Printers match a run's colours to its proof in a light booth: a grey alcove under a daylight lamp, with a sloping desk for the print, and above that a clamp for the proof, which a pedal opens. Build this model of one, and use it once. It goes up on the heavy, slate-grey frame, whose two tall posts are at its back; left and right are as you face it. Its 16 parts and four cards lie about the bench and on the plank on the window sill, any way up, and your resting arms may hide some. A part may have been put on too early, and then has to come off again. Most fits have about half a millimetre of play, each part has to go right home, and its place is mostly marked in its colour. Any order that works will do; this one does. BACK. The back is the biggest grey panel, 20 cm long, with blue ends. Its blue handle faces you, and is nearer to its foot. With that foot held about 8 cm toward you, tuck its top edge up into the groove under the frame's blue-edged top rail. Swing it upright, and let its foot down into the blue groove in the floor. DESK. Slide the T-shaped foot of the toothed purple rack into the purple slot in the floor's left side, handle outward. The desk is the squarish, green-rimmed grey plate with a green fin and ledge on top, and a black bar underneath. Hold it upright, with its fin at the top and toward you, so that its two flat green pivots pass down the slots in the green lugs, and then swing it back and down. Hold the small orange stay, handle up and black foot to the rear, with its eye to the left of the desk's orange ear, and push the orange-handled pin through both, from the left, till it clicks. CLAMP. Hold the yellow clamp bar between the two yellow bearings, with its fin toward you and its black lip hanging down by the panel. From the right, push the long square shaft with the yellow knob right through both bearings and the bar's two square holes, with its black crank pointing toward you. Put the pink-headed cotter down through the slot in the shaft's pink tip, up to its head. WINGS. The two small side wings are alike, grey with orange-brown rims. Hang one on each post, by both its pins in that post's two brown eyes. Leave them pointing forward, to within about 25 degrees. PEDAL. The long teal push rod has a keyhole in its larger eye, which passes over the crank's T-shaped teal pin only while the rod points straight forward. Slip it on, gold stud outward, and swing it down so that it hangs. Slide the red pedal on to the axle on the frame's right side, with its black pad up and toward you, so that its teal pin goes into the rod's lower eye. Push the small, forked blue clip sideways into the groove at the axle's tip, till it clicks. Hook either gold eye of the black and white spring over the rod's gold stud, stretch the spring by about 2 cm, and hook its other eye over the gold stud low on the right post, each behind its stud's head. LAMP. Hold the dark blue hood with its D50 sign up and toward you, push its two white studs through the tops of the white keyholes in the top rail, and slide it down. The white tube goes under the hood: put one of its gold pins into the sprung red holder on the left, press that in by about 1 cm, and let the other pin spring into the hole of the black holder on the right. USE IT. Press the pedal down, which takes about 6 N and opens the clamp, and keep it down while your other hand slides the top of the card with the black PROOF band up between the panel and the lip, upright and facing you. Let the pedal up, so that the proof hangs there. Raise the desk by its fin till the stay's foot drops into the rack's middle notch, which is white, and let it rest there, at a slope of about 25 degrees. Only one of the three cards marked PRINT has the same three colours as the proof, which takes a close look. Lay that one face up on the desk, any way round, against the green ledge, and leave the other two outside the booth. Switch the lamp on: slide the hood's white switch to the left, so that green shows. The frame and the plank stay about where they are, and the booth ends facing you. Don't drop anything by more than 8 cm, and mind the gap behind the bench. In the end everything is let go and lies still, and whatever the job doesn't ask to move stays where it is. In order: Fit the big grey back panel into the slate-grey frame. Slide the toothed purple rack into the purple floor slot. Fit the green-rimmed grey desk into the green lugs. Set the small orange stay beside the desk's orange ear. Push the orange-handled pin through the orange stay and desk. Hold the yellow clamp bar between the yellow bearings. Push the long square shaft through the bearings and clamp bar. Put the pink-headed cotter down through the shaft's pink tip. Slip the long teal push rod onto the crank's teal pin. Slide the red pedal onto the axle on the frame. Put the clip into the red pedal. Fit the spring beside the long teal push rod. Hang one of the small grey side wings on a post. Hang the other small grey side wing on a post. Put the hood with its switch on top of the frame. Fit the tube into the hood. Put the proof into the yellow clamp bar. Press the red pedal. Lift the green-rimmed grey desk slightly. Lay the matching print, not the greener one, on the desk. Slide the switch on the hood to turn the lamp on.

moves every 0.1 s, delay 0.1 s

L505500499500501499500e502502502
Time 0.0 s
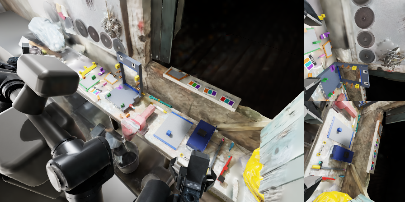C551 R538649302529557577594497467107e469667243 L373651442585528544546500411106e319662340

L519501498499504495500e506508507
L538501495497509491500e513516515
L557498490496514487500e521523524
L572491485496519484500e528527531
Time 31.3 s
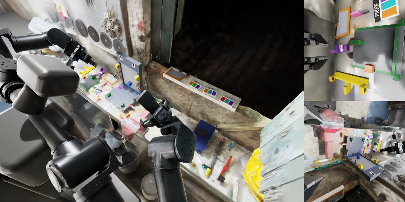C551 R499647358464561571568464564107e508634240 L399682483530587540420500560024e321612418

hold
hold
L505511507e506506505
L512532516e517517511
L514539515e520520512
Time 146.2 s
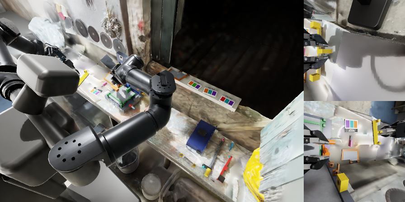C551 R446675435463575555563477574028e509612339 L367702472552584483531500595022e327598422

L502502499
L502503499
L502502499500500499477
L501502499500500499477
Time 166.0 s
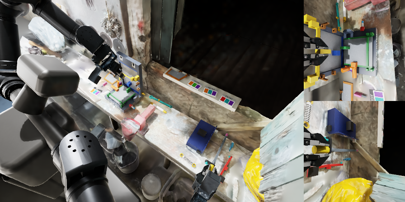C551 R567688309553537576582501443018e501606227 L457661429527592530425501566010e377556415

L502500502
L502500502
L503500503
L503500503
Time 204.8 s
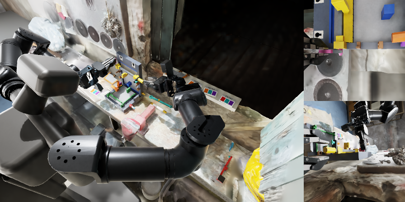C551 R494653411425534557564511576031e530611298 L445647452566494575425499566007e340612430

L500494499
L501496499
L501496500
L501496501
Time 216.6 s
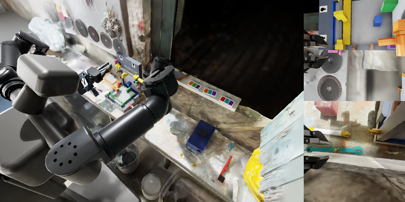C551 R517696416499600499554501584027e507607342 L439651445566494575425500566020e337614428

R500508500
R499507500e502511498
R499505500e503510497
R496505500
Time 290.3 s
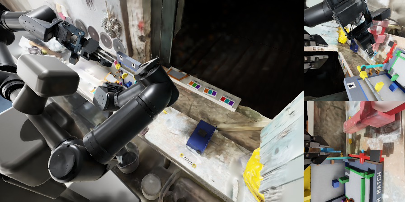C551 R477670403549567556424500566010e508589337 L456616402582554481522500598020e331590423

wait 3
R503513505e499509504
R510542512e497530512
R515567514e495546516
R512562506e494542513
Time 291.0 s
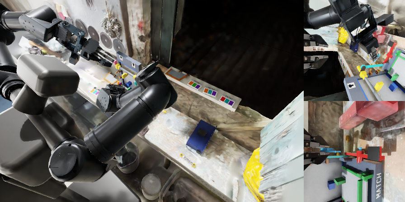C551 R479679407549566557424499565010e508594339 L456616402582554481522500598020e331590423

R505533500e496522506
R501509499
hold
hold
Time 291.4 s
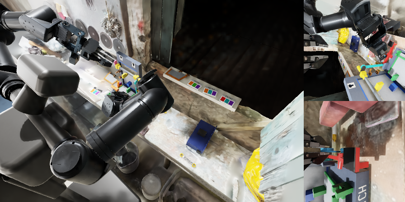C551 R481691408549567556424501565010e506603342 L456616402582554481522500598020e332590423

hold
L503502502e501501501
L511509509498501499500e505501503
L521520517496502497500e511502507
L526536524496503498500e516504509
L523551524497506500500e520505511
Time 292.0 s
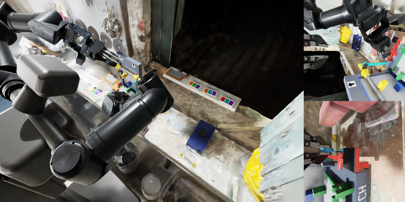C551 R482691408549567556424501565010e506603342 L462620407584550478525501597020e334591425

L517562520498509502500e522506511
L508569514500510504500e521508511
L499567507501511504500e518509509
L493557501500510504500e514508506
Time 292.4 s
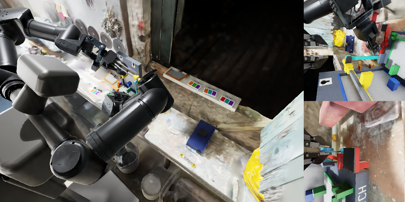C551 R482691408549567556424501565010e506603342 L469642414579551467538500592020e342593429

L492538500500506504500e509505504
L496517500500503502500e504502502
L499504500
hold
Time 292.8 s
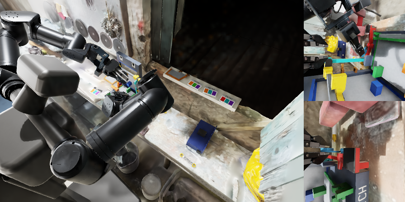C551 R482691408549567556424501565010e506603342 L467655414575554461546501589020e345595431

hold
hold
R498502498
R497503497499500501491
R497503497e509512492
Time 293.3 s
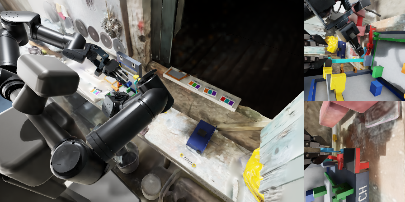C551 R482691408549567556425500566010e507603342 L467655414575554461546501589020e345595431

R497502497e511516490
R499504497
R497503498
R497502499
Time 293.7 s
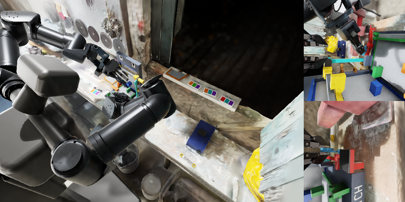C551 R481692406549568555424501565010e509607339 L467655414575554461546501589020e345595431

R497501499e507514493
R497502498e508517491
R499504497
R498503498
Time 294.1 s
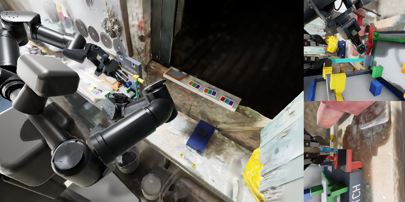C551 R480692406549567556424501565009e511611337 L467655414575554461546501589020e345595431

R497502498
R497503498e504512494
R497503497e505514492
R497504497
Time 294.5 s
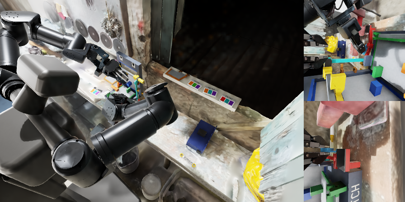C551 R480692405549567556424500565010e512613336 L467655414575554461546501589020e345595431

R496504496
R496504497
R496504496e503511495
R495505495e503513494
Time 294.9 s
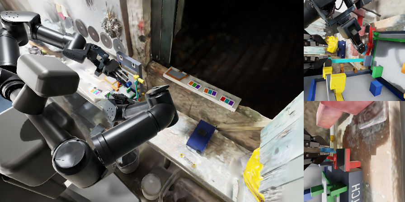C551 R480692405549566556425500566010e513615335 L467655414575554461546501589020e345595431

R495505495
R495506495
R494506494
R494506494
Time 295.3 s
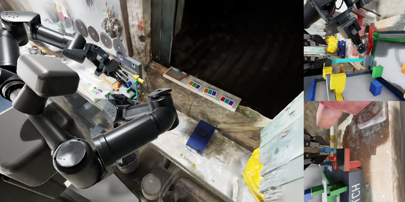C551 R480692405549566556425500566010e513617334 L467655414575554461546501589020e345595431

R494506494e501509496
R494506495e501509496
R494507495
R494506495
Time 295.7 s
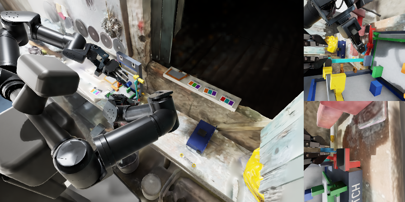C551 R480692405550566557425499566010e514619333 L467655414575554461546501589020e345595431

R494506495
R494506495
R494506495
R494506495
R495506496
R496505496
R496505497
R497504498
R497504498
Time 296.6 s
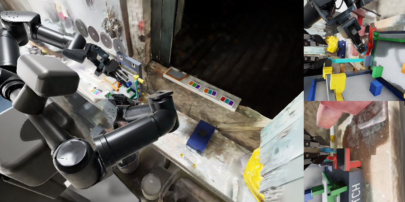C551 R480692405549566556425500566009e514619332 L467655414575554461546501589020e345595431

R498503499e502507496
R498503499e502508495
R499503499
R499502500
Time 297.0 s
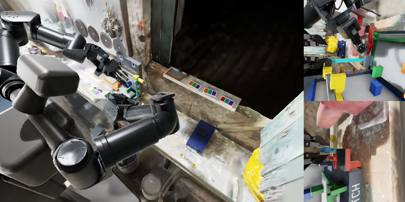C551 R480692405549567556425500566009e515620331 L467655414575554461546501589020e345595431

R499502500
R500501501
hold
R502500502
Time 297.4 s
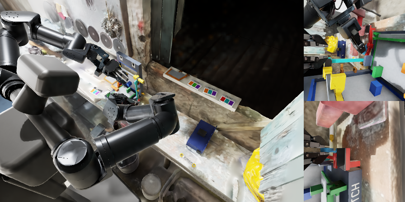C551 R480692405548567556424500565009e515620331 L467655414575554461546501589020e345595431

R502499502
R502499501e502505496
Re501505496
hold
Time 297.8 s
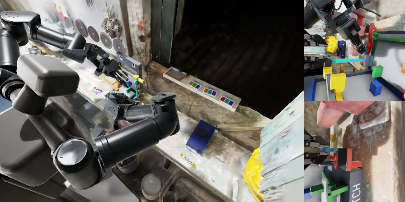C551 R480692406548567556424500565010e515620331 L467655414575554461546501589020e345595431

hold
hold
R500501501500501501491
hold
hold
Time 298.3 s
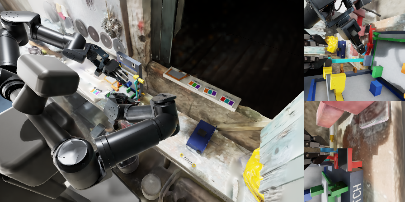C551 R480692406548568555425500566010e515621330 L467655414575554461546501589020e345595431

hold
R499500499
R498501498
R498502498
R498502498
R498501498
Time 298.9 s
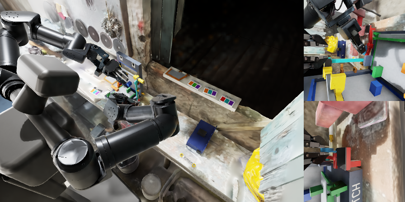C551 R480692406548568555425500566010e515622330 L467655414575554461546501589020e345595431

R498501498
R497502497
R497502497
R497502497
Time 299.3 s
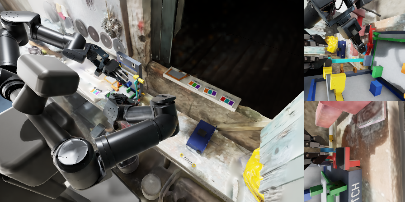C551 R480692405549568555425499566010e515622330 L467655414575554461546501589020e345595431

R497503497
R497503497e501506497
R497503497e501506496
R498503497
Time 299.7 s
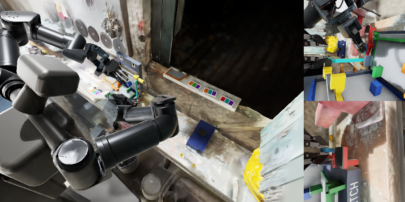C551 R479693405549567556425500566009e515623330 L467655414575554461546501589020e345595431

R498503497
R498503497
R497504496
R497504496
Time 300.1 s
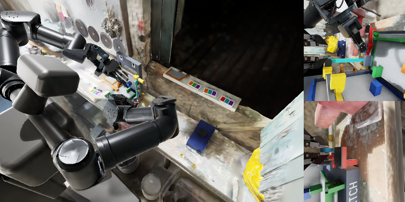C551 R479693405549567556425499566010e515624329 L467655414575554461546501589020e345595431

R497503497
R498503498
R499502498
R499502498
R499502498
R498502498
R499502499
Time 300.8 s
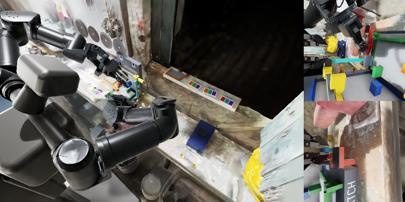C551 R478693404548568555425499566009e515624329 L467655414575554461546501589020e345595431

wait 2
R500501499499500500514
R500501499499500500508
R500500500499500500506
hold
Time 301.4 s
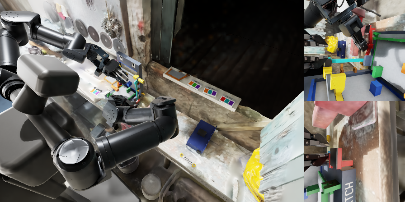C551 R478694403548569554425500566017e515624330 L467655414575554461546501589020e345595431

R500498502
R500498502
R496493497
R493487492502500500500
R487480487
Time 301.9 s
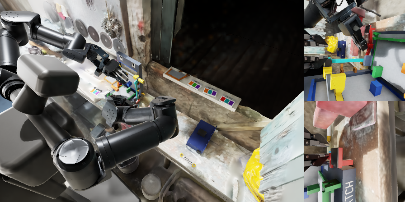C551 R477693402548568555425500566017e515624330 L467655414575554461546501589020e345595431

R485478482
R490485489
R496494497
hold
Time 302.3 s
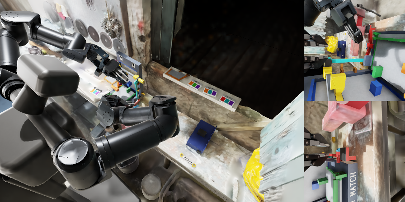C551 R472686398548568556425499566017e515622330 L467655414575554461546501589020e345595431

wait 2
R500497500500502501500e500499501
R499492500502506505500e499498502
R496485501503510510500e499495504
R493479501504513514500e498493505
